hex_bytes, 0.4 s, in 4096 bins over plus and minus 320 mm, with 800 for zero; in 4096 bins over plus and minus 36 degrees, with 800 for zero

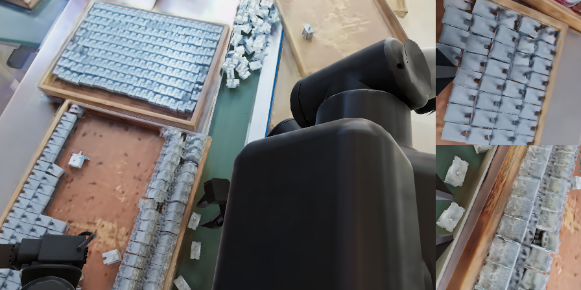R -31 776 168, -69 71 -15, -21 0 98, 40. L -339 689 50, -41 91 2, -1 -2 100, 0. Camera 830, 0 91 42, 100 0 0

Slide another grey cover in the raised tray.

8008008008008008009ED7DE81F7F1800800800FFF
